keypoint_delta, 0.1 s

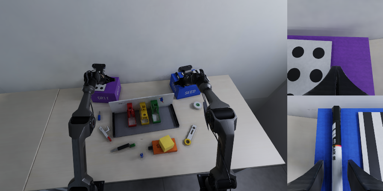R 240 729 684, -15 77 62, 97 0 23, 32. L -277 703 692, 6 77 64, 100 -1 -8, 0. Camera 874, -2 79 62, 100 3 0

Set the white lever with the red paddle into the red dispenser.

R504477485497501500505500503 L500500500
